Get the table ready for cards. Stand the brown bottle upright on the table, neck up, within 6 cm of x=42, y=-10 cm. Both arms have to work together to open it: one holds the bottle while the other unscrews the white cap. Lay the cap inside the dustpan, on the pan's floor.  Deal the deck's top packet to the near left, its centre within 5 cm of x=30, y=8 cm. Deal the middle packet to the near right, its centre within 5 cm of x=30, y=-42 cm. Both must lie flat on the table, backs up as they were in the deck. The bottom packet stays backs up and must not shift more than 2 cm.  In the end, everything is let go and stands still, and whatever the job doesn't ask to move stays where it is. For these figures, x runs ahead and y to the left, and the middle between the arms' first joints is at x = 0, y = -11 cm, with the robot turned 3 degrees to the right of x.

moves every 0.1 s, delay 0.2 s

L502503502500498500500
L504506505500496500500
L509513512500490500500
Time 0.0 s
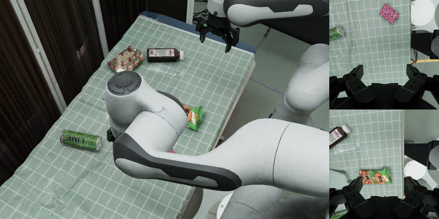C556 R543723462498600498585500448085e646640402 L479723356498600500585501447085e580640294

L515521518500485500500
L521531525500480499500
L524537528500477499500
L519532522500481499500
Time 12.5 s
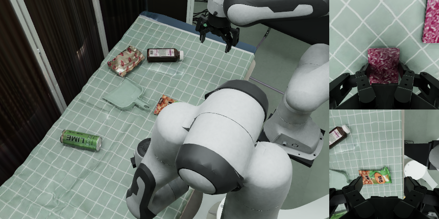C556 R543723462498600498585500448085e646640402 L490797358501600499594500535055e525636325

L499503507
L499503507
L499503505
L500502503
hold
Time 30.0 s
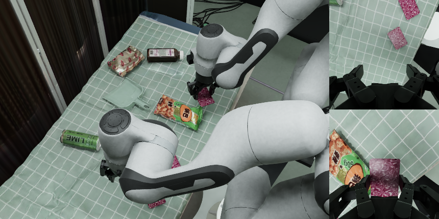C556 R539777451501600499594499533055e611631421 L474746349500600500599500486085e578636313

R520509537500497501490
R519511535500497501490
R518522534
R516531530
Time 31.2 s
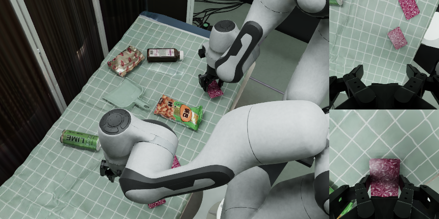C556 R550791469499600500594501534055e598634432 L474746349500600500599500486085e578636313

R498515509
R498516508
R499515507
R499514507
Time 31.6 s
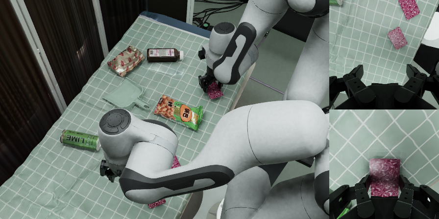C556 R550794470500600500594501534055e594635435 L474746349500600500599500486085e578636313

R499513507
R498511507
R498509507
R498507506
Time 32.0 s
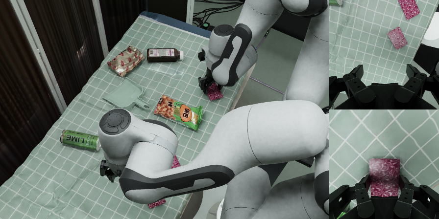C556 R550796470500600500594500534055e591636436 L474746349500600500599500486085e578636313

R498506506
R498506506
R498505506
R499505506
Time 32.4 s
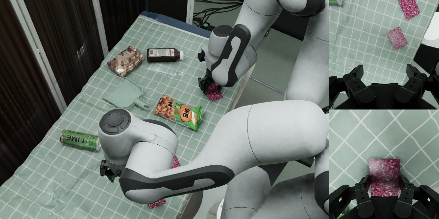C556 R550797471500600500594500534055e590637437 L474746349500600500599500486085e578636313

R499506506
R499506506
R499506506
R499505506
R499505506
R499505506
R499504505
R498504504
R498504503
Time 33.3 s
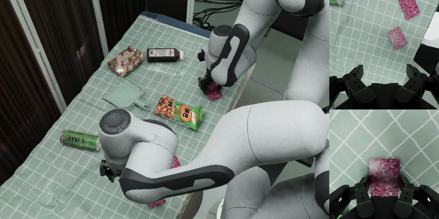C556 R550797471500600500594500535055e589637437 L474746349500600500599500486085e578636313

R498504503
R499504503
R499503504
R499503504
R499503504
R499503504
R499503504
R499503503
R500503502
R500502501
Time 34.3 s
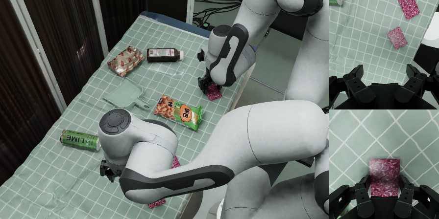C556 R550797472500600500594500535055e589637438 L474746349500600500599500486085e578636313

hold
hold
hold
R500500500500500500530
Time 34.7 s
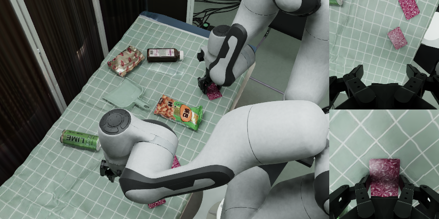C556 R550798472500600499593500536055e588638438 L474746349500600500599500486085e578636313

R500500500500500500530
R500500500500500500528
R500500500500500500519
R500500500500500500510
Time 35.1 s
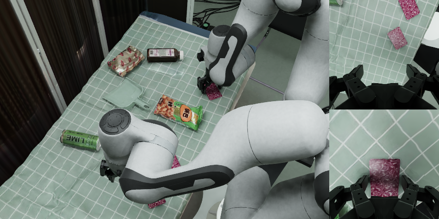C556 R550798472500600499593500536071e588638438 L474746349500600500599500486085e578636313

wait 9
R500497500
R500494500
R499484501500503500500
R497475502499505500500
R492460506498513501500
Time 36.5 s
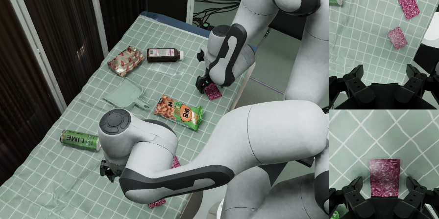C556 R550798472500600500593500536085e588637438 L474746349500600500599500486085e578636313

R488449507496519502500
R481442512495528503500
R478440516494535503500
R474448520492540504500
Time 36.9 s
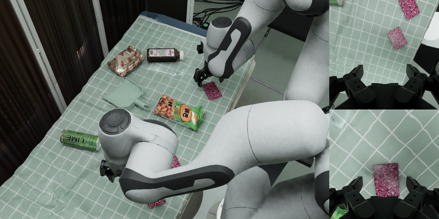C556 R547790476498600498597502524085e595635435 L474746349500600500599500486085e578636313

R473457523491543504500
R472473526491544503500
R470485528490544503500
R468495530490544502500
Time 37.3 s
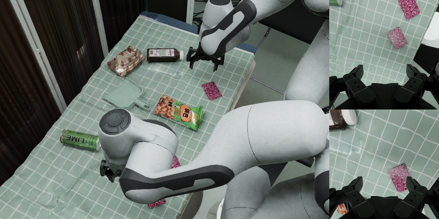C556 R538776484490599495599509487085e603633431 L474746349500600500599500486085e578636313

R466502532490544502500
R465506534489544501500
R464507535489544501500
R463507537490544502500
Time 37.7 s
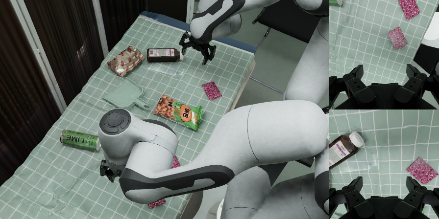C556 R529773493482598494583512446085e598634434 L474746349500600500599500486085e578636313

R462506537490544502500
R461505538490544503500
R460504539491544503500
R464503536492540503500
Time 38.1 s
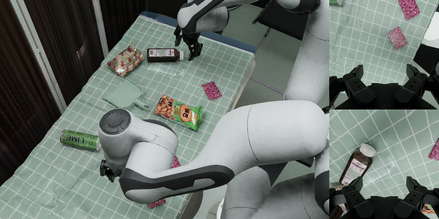C556 R518774503475597494552509415085e589638440 L474746349500600500599500486085e578636313

R467503533493536502500
R474502525495528502500
R480501519496521501500
R487500511497514500500
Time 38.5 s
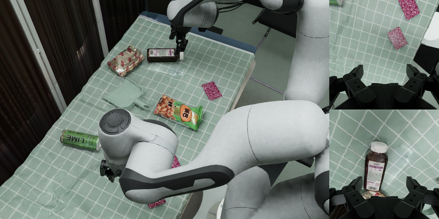C556 R509775513470595498517503401085e582642445 L474746349500600500599500486085e578636313

R492498506498509500500
R494497503499505500500
R496496501499504500500
R496496501500503500500
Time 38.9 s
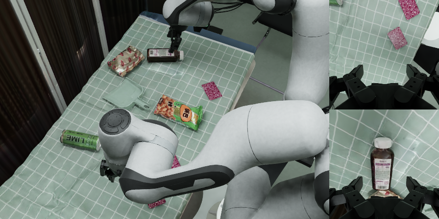C556 R506776517469595499504500400085e579644447 L474746349500600500599500486085e578636313

R497496500500503500500
R497496500
R497496500
R497496500
R497497500
R497497499
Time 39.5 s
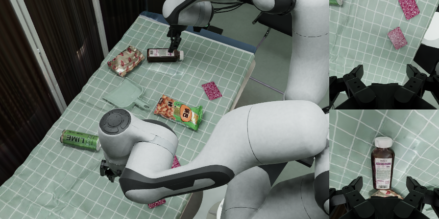C556 R505776517468595499503500400085e578644447 L474746349500600500599500486085e578636313

R498497499
R499498499
R499498500
R500498500
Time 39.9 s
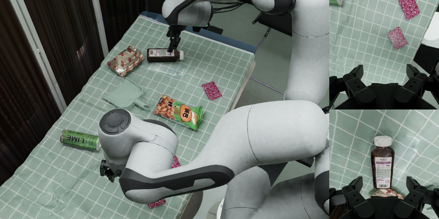C556 R505776517468595500502500400085e578644447 L474746349500600500599500486085e578636313

R499498500
R499498499
R499498499
R499498499
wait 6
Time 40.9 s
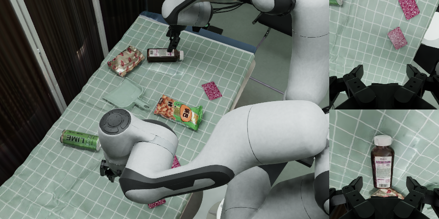C556 R504776517468595500501500400085e578644446 L474746349500600500599500486085e578636313

hold
R499506501
R498513501
R494526503
R490535505
R489533505
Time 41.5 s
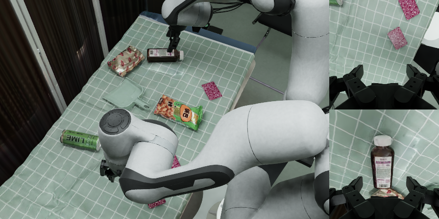C556 R505776517469595500501500400085e577645447 L474746349500600500599500486085e578636313

R489534505
R489530505
R491524505
R491521505
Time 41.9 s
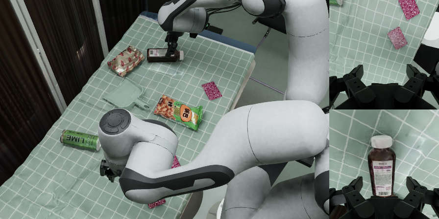C556 R503785517470595500500500400085e572649449 L474746349500600500599500486085e578636313

R492518505
R493516504
R493515504
R494513503
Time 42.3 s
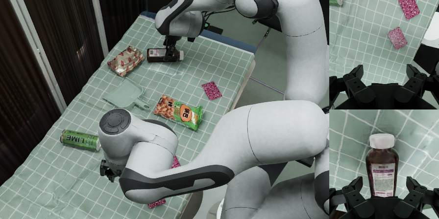C556 R501790518470596500500500400085e569652451 L474746349500600500599500486085e578636313

R494513503
R494513503
R495512503
R496510503
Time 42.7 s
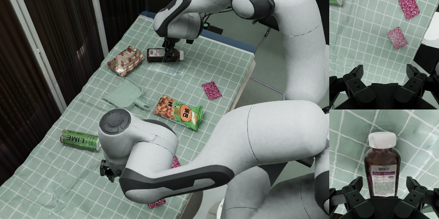C556 R500793518470596500500500400085e567654453 L474746349500600500599500486085e578636313

R497507502
R497505502
R497504502
R497503502
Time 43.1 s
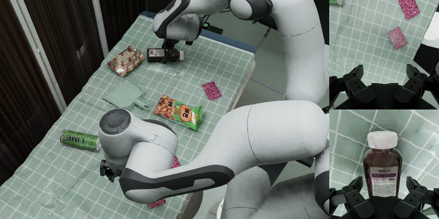C556 R499795518470596500500500400085e566656453 L474746349500600500599500486085e578636313

R497504502
R498504502
R498504502
R498504502
R498504502
R498504502
R498504502
R499503501
hold
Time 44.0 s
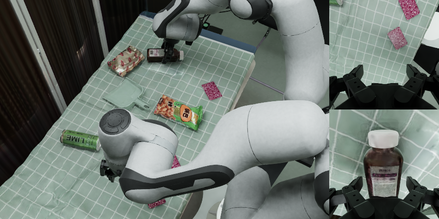C556 R499795518469595500501500400085e566656454 L474746349500600500599500486085e578636313

hold
hold
hold
hold
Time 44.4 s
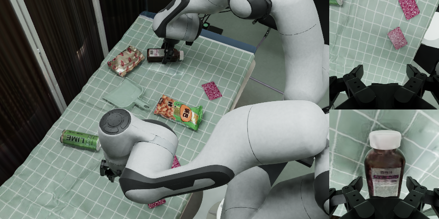C556 R499796518469595500501500400085e566657455 L474746349500600500599500486085e578636313

hold
R500500500500500500460
R500500500500500500460
R500500500500500500460
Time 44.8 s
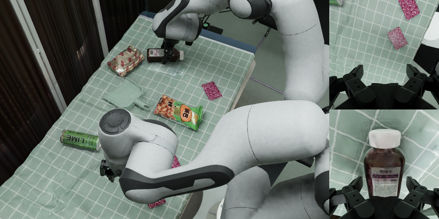C556 R499796518469595500501500400083e566657455 L474746349500600500599500486085e578636313

R500500500500500500460
R500500500500500500464
R501500500499500499467
R501500500499500499468
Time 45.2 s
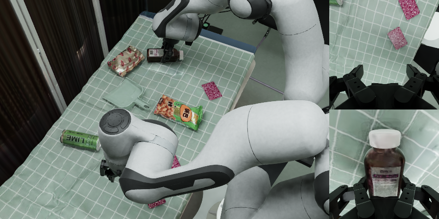C556 R499796518469595500501500400058e566657455 L474746349500600500599500486085e578636313

R501500500499500499468
hold
hold
hold
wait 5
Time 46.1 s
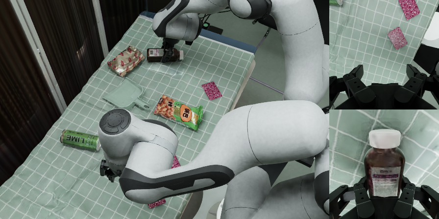C556 R499796519469595500502500400057e566657455 L474746349500600500599500486085e578636313

hold
hold
hold
hold
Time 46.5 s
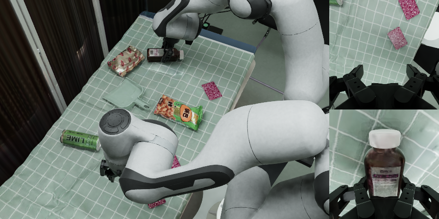C556 R499796519469595499502500400057e566657455 L474746349500600500599500486085e578636313

hold
hold
hold
hold
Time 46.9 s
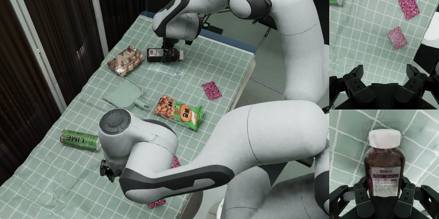C556 R499796519469595499501500400057e566656455 L474746349500600500599500486085e578636313

R501497499
R501494499
R500484497499501500490
R500474495498502499490
R500460490495506498490
R499449484492509497490
R500454484493508498490
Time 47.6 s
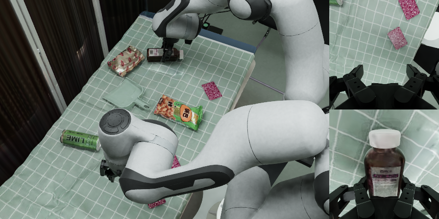C556 R499794518471596498500498400057e567655453 L474746349500600500599500486085e578636313

R501453479491509497490
R503454475489511495490
R505460476490511495490
R503457475489512495490
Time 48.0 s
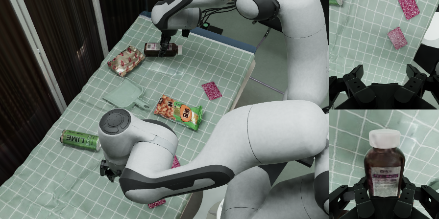C556 R497782515475597493491490401057e570650448 L474746349500600500599500486085e578636313

R502455473488514494490
R502461476489512495490
R499462473488513495490
R498464469486515494490
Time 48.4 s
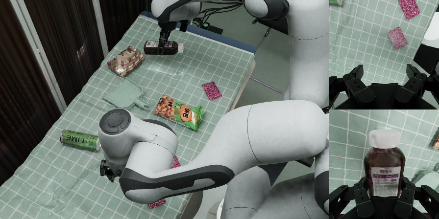C556 R497772507481597484478480405057e574646444 L474746349500600500599500486085e578636313

R497471462484517492490
R496477459483517492490
R495484456483518492490
R494489455483518492490
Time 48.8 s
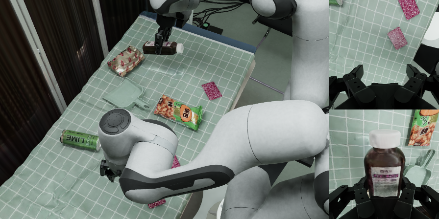C556 R497764498485595472461469413057e577643442 L474746349500600500599500486085e578636313

R492490453482519493490
R491490452481519493490
R490490452481519494490
R489491452481519494490
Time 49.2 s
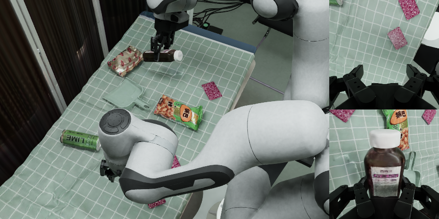C556 R497763485490591459442461428057e577643441 L474746349500600500599500486085e578636313

R489493452481519494490
R490494451481520493490
R490495450481520493490
R491495450481520493490
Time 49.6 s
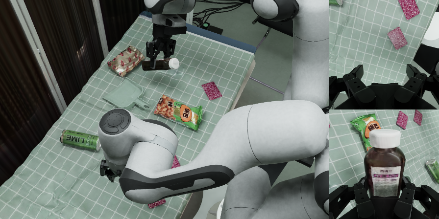C556 R495761472489583445427456448057e576643440 L474746349500600500599500486085e578636313

R491495450481519493490 L501499502500502500500
R491495451481519493490 L501499504500504500500
R491494451482520493490 L502496508500510500500
R491493452482520493490 L503494512500515500500
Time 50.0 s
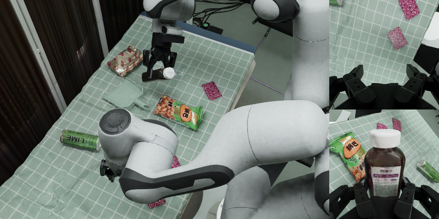C556 R493761458486573433414458471057e576643439 L474746349500600500599500486085e578636313

R492493451482520493490 L504491516499522500500
R493491451481520493490 L505489518499526500500
R493492452481520493490 L505488518499529499500
R494493452481521493490 L505488518499530499500
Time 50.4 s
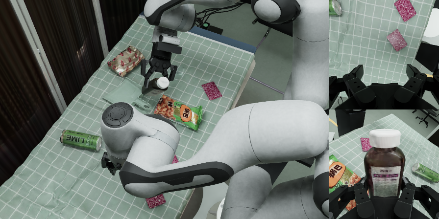C556 R491762445480562425407464495057e575643438 L474744353499600501596501473085e578636312

R494497454482521493490 L505488518499530499500
R494501454482521493490 L505488518499530499500
R494506456483521493490 L506490523499531499500
R494511458483521492490 L507492528499531498500
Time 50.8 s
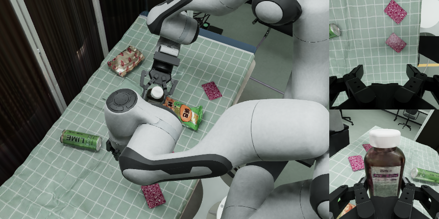C556 R489763431471550418405475519057e574643437 L476741360499600501586501448085e577636309

R494515463485520493490 L508497535499529498500
R494518467487518493490 L509500539499528498500
R494516476490515495490 L507502535498523499500
R494517483493512496490 L506504537498522499500
